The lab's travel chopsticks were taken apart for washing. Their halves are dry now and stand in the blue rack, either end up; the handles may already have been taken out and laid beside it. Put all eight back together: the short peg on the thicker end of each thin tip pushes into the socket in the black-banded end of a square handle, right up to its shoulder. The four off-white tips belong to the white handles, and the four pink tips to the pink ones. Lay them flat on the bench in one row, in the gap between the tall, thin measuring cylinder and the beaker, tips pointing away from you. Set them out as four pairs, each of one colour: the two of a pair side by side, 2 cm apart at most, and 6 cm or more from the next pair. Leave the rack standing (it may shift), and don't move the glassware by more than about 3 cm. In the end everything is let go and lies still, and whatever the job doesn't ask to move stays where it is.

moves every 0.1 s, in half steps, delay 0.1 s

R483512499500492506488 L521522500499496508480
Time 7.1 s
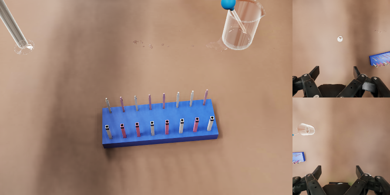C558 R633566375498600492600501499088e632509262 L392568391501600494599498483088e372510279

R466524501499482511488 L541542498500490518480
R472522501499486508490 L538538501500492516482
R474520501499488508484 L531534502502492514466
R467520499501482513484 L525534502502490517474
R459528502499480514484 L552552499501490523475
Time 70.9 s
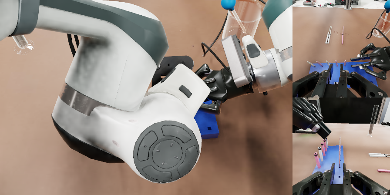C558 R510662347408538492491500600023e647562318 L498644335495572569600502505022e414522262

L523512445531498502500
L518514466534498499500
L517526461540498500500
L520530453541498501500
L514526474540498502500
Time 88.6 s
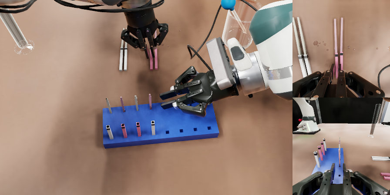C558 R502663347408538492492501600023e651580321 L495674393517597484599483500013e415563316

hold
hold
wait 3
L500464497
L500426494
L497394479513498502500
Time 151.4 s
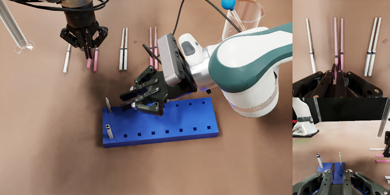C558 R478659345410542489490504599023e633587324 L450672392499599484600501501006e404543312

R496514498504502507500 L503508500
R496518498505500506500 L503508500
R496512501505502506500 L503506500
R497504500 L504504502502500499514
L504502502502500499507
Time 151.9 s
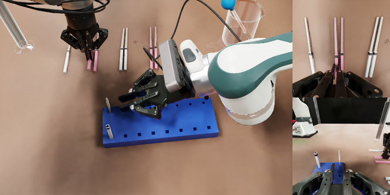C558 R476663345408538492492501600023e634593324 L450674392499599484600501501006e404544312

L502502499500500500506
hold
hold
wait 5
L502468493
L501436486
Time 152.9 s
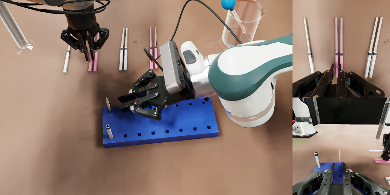C558 R477662344408538492492500600023e634595324 L451673392500599484600501501013e404541310

L498434459504500499500
L493462437510500502500
L494494436511500501500
L498490443520500501509
L494480444531498502509
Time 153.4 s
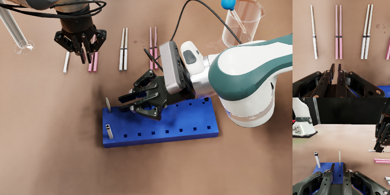C558 R477662344408538492492500600023e634595324 L451663380500600491600500501014e401530301

L495484451525500502507
L498488446524500500500
L491486457530498503500
L494488454524500503500
L498484443524500500500
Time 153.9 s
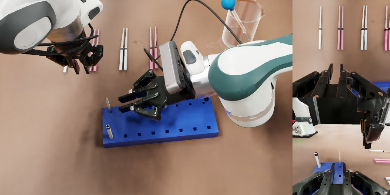C558 R477662344408538492492500600023e634595324 L452659364498599516600502502022e398519285

L491480457531498502500
L496486450524500500500
L499486448521500500500
L492488488517498501500
L500490457521498500500
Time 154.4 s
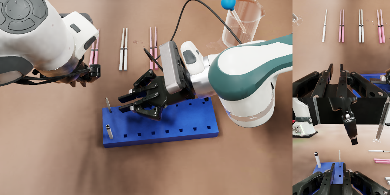C558 R477662344408538492492500600023e634595324 L450655356497593536600502504022e394514276

L502492466514500501500
L497492481511500501500
L499490469517500501500
L505486442530500500500
L509486444524500500500
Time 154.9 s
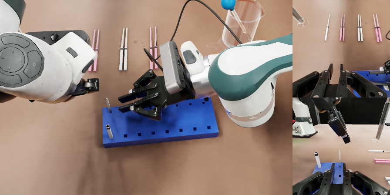C558 R477662344408538492492500600023e634595324 L451653346496586551600502505022e392512271

L510488457524498500500
L508492455527498500500
L513494448525500502500
L522496446525500502500
L522498459527498500500
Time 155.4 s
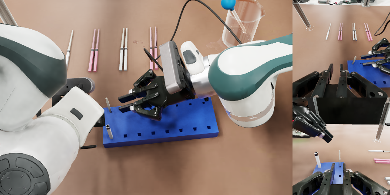C558 R477662344408538492492500600023e634595324 L455651334494572569600502507022e393511264

L522500462523500501500
L531508457524500503500
L533510465527498500500
L532506467521500500500
L535512455523500501500
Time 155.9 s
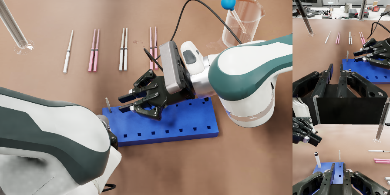C558 R477662344408538492492500600023e634595324 L463652322494554584600501506022e404516256

L535508470525496502500
L535508470523498501500
L524526473523500501500
L513526497520498501500
L516528500517498501500
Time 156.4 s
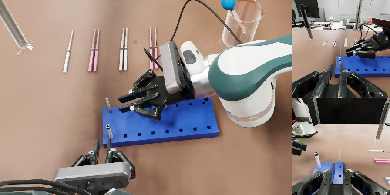C558 R477662344408538492492500600023e634595324 L469656318491536593600501509022e419525247

L516524488514500501500
L506514495511500501500
L501514504508500501500
L498516507
L501514504506500500500
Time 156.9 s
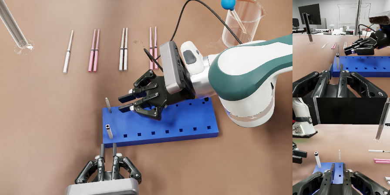C558 R477662344408538492492501600023e634595324 L471661317491527596600501509022e427534243

L501512504507500499500
L501516504507500499500
L500514503
Le502508485
Le497500487
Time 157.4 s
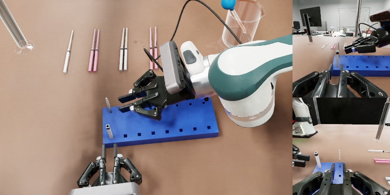C558 R477662344408538492492500600023e634595324 L471663318491522597600500509022e431538241

hold
L497502497
hold
hold
hold
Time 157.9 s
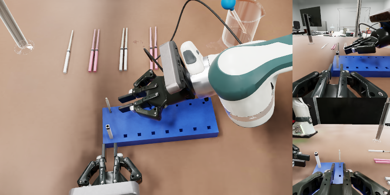C558 R477662344408538492492500600023e634595324 L471663318491523597600500509022e430538240

hold
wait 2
R484506500 L498502515
R473510500501498502500 L497506527
R466512501 L498510531
R476510503 L500510524
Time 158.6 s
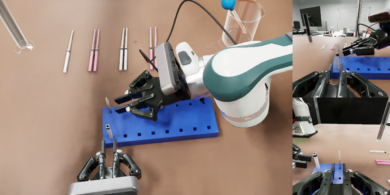C558 R472664344408538491491500600023e631596324 L470664322490523597599500510022e431539240

R484506503 L503504516
R487502501 L503504513e506508500
R486504499 L500504516
R486504499 L500506516e507508502
R484504500 L503504513e507510499
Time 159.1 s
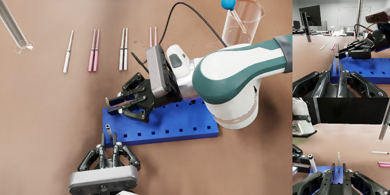C558 R469665344408538491490500600023e627597323 L470665326490523597600500510022e432540238

R490502501 L504504507e506508500
R494500500498500501478 L503502503501500502478
R498500501498500501478 L503502503501500502478
R501500502498500501480 L501502502500500500481
R501498502501500502490 L502500499502500499491
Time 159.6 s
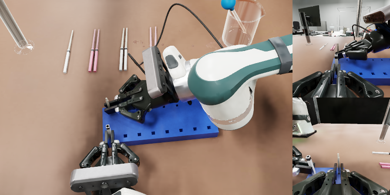C558 R468666344408538491490500600004e625598323 L470665327491523597600501509006e432542237

L500500500502500499494
L500500500500500500494
L500500500500500500494
hold
hold
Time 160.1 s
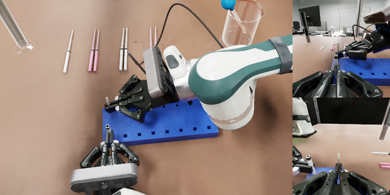C558 R468666344408538491490500600004e625595323 L470665327491522597600500509006e431540238

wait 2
R500476500 L500476500
R500452500 L500450500
R510426496494496490496 L503428500496504511494
R517418493487494479496 L503426500494510524494
R543442489487490474496 L514448501496510525494
R562476483489492475496 L525468502496510522494
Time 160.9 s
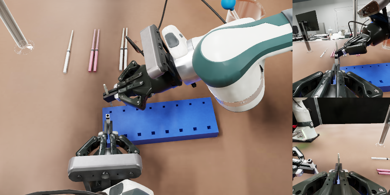C558 R471648343412546485487507599004e627578323 L472651327492524597599514505006e424531240

R576502478486492478496 L538478501496510522494
R546498489492496488496 L521486503498506513494
R540488488494494487496 L524488503495504512494
R549494480491494481496 L532490503494508521494
R574492478489492475496 L546484504496510522494
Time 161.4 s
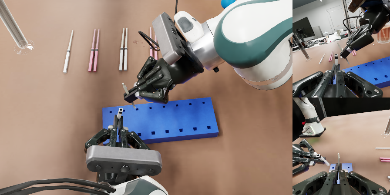C558 R485648338422557476483518597004e632560319 L480647327495527596595531497006e422529242

R549486492492496485496 L527490503498504513494
R542492487492494488496 L523494501495504512494
R552498483490494482496 L533490501494508521494
R575490482487492477496 L545484503496508522494
R547484490495496486496 L525490502498504513494
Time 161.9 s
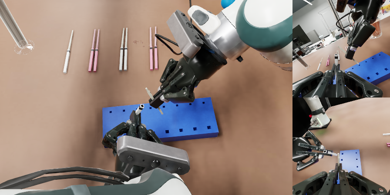C558 R501645335433566466481529594004e636547312 L489643328496529596588547489006e422529243

R539490487494496487496 L523494501496504514494
R554498482490494482496 L528494502494508521494
R576488484489492478496e515458468 L544488504494508521494
R547486493494496487496 L525492504496504511494
R542494487492494485496 L520496501496506514494
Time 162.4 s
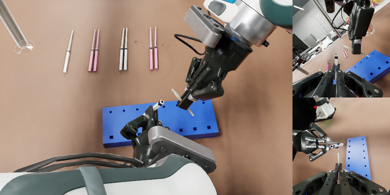C558 R514643331444571458481538590004e639537305 L497641329497532595580558483006e423529245

R554496482489492478496 L524494500494510524494
R566488487490492477496 L532490503496508522494
R564482488489492475496 L532490506494508527494
R565488480484490469497 L534492502492512534494
R562488485484488466496 L533492501492512534494
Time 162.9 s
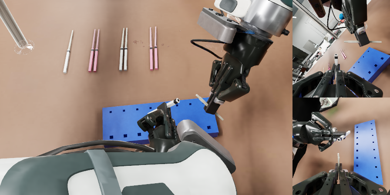C558 R530641325463575445483553583004e638532301 L504639329498536593560575473006e424530246

R552488492484488466496 L530490503492512534494
R543494491484488466496 L523496501492512534494
R539494495482488468496 L523496501492512534494
R531492499484488469496 L520496501491512535494
R530494498484488469497 L520498501491512535494
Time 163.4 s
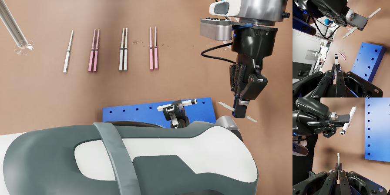C558 R541639322492572431492569572004e631534303 L510637329496542591529587461006e425530248

R515494502491494481496 L511500501495508518494
R510494502490494480496 L510502499495508518494
R518492500488492471497 L510502496494512529494
R508494501490492480497 L510498502496506520494
R491498508493494483496 L508498503496504517494
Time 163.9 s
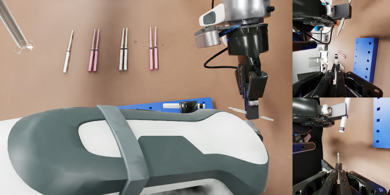C558 R545638321509564424501577564004e623541309 L513636328495545589508589455006e425531250

R497494508490494477497 L507504499496510525494
R491496508489492478497 L509500498494508521494
R483502507494494487497 L508500501498502510494
R491494508498496491497 L510500499500500506494
R494490511499498493497 L510502499
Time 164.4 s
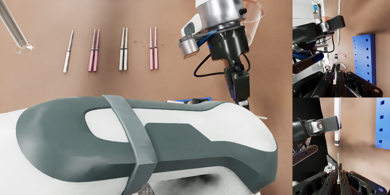C558 R543638321522555420508581558004e613552313 L515636328493547588492588452006e427532251

R494496505 L506500500
hold
R503496503
R503496503
R501496502
R501496502
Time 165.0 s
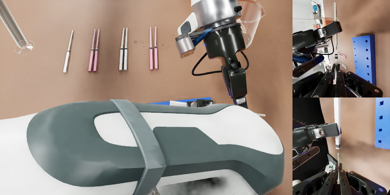C558 R542637322524554420510581558004e611554314 L516637328492547588492588453006e427533251

hold
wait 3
L507500499
L517498498
L520498498
L514502498
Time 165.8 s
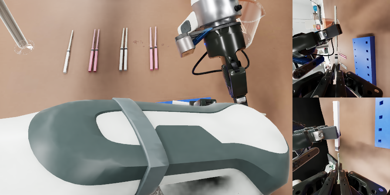C558 R542637322524555420510581558004e611553313 L519636328492547588492588452006e428534251

L511504498
L514502498
L516502500
L518502500
L514502498
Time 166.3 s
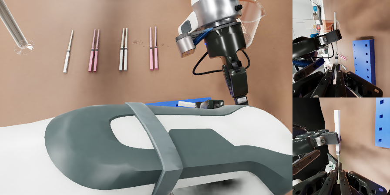C558 R542637322524554420510581558004e611553313 L521636328492547588492588452006e430535251

L511500498
L511500498
L510502499
L507502499
L503500500
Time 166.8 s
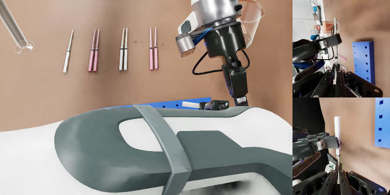C558 R542637322524555420510581558004e611553313 L523636327492547588492588452006e431537251

L500500500
hold
hold
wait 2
R500500500499500498519
R501498502499500498519
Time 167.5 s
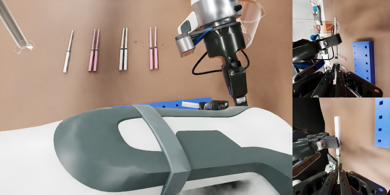C558 R542637322524555420510581558005e611553313 L522636327492547588491588452006e431536251

R494484524503502500517
R490470543506504500508
R500466540514508498540 L471500515495492497494
R516478521523512496540 L446502529491482492494
R519488507523512499540 L444500533488482492494
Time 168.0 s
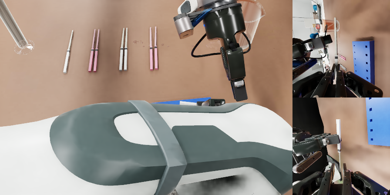C558 R541632330520562424515575565034e612551312 L517636330488550586497586450006e429535252

R518490500516508500540 L451502530488486492494
R513498497508506501540 L445506525488484492494
R512502495510506499537 L436506530488480492494
R510496496507504499528 L459500523492488494494
R510492496507504499520 L461502519492488494494
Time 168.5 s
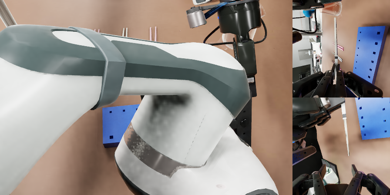C558 R545629329515570431519567572078e618539306 L503636339480559578511581442006e423528258

R510498499508506501511 L446506518489484491494
R516498500511506501500 L431506531486480491494
R513494497507504499500 L456502523491488492494
R509496495507504499500 L459504514492488494494
R510500496508506501500 L449508515491484492494
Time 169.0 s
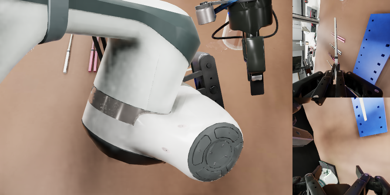C558 R547628329513575435522562575088e621533302 L492637344475566571524575439006e417524262

R516496497511506501500 L430504530486480491494
R512494495507504499500 L455502521491488492494
R509496498507504499500 L459504514492488494494
R511498498508506501500 L451508514491484492494
R517496498511506501500 L432506528486480491494
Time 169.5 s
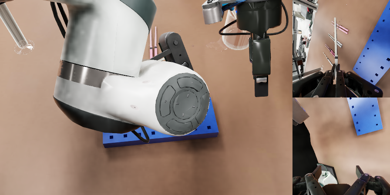C558 R549627329510580441526555579088e623527295 L476639350469574560540567438006e411520265

R512496495507504499500 L455500521491488492494
R507498496506504500500 L461504513492490494494
R510498499508506501500 L454508514491484492494
R517494498511506501500 L432506528486480491494
R512494495508502501500 L455500524491488492494
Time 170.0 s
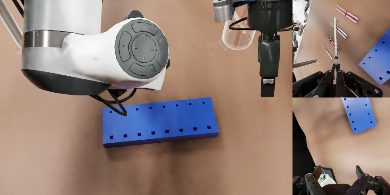C558 R552626329507585447530549582088e625521288 L461640357467581548555558440006e404517269

R510498496507504499500 L461502513492490494494
R513500499508506501500 L454508514491484492494
R516496497511506501500 L432506528486480491494
R509494495507504499500 L456500523491490492494
R507496496507504499500 L462504515491490492494
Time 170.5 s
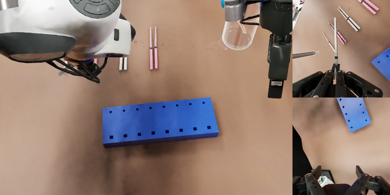C558 R555625328506588454533542584088e625515279 L448640363467587536566549443006e398514273

R511498501508506501500 L456508517489484491494
R518496500511506501500 L433508533486480491494
R512496495507502499500 L457502524491488492494
R509496498506504500500 L472514519492488494494
R511498501508506501500 L470524529491484492494
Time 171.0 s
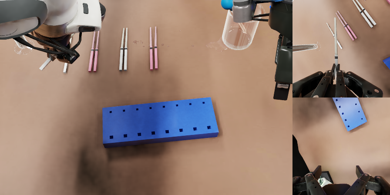C558 R557624328504591459537537585088e623512270 L437642367469592524577539450006e394514276

R517494498513506499500 L451530551488480489494
R509496492507504499500 L471518536492488491494e502510530
R507496496506504500500 L492526531492490494494e515518535
R514498504508506501500 L502540538491484492494
R517496501513506499500 L491552559486480491494
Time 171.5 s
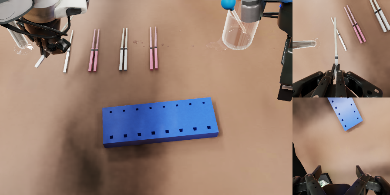C558 R559623328503594465541531586088e621509262 L429648376473595514586530458006e396517282

R509496492508502501500 L496534538491490492494
R510496496508504501500 L508528530489486491494
R517496501511508501500 L511536533485478489494
R517494498511506501500 L503540543486482491494
R515494492513506499500 L506542537487480488494
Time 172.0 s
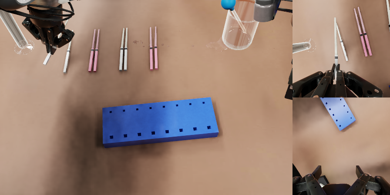C558 R563621327501597476546521586088e616508248 L427661389480598498594519472006e403527295

R516494500513508499500 L514530519485476486494
R516496500510506499500 L504522520486484491494
R512494495511504501500 L503528516486482491494
R514494498511506501500 L511526504487476488494
R517494498511506501500 L504520507488482489494
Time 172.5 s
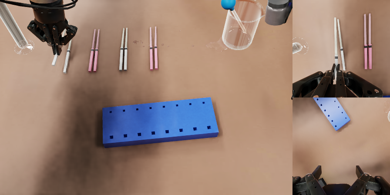C558 R566620327501599486551512585088e613509235 L429667391492598484599507491006e404536305

R512494495508506501500 L502518506492488491494
R513494499511506501500 L510514499493490492494
R516494497511506501500 L507516499492490494494
R513496497511504501500 L501518502495494497494
R513494497510504499500e503506468 L503516503
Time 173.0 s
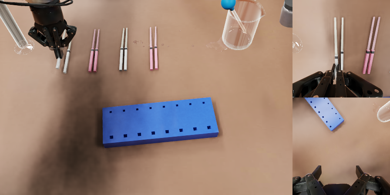C558 R569619326500600494555505583088e611511225 L429671392499597478600501500006e403539310

R513494499510506499500 L506514500
R509496498507504499500 L506512500
R507498499 L501506502500500497514
L503500503500500497507
L501500502499500498506
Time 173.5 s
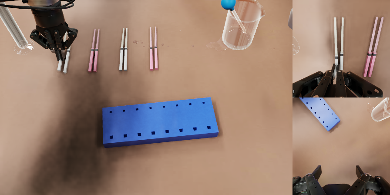C558 R571618326501600500558500582088e611512219 L429674392499597478600501500011e403541311

hold
L504500499
hold
hold
hold
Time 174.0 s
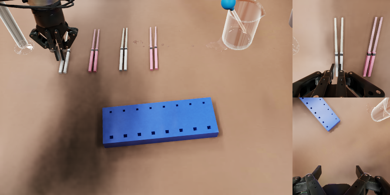C558 R571618326501600500558500582088e611512219 L429673392499597477600501500013e403541311

hold
hold
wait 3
L500470500503500500500
L503438500
L525416489510500502540
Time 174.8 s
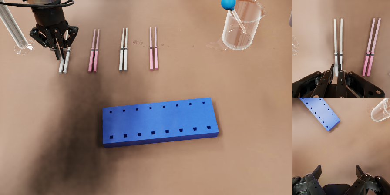C558 R571618326501600500558500582088e611512219 L430668393500598478600500500013e403539309

L547422477514500501540
L561452470515500502540
L554466474513498502540
L542472484511498501540
L545468482511500501540
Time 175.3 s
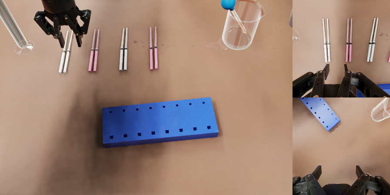C558 R571618326500600500558500582088e611512219 L443655388500599488600500500047e403530299

L548466479513500502537
L551468479513500502528
L541474483508500501519
L526480487506500500510
L522484491506500500500
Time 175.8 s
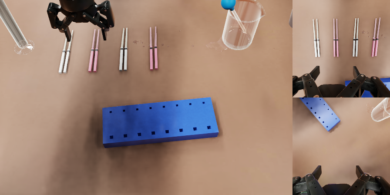C558 R571618326500600500558500582088e611512219 L456646383500600497600500500088e404526292

L522484491507498502500
L512490492
L506492495
L506494495
L510492494
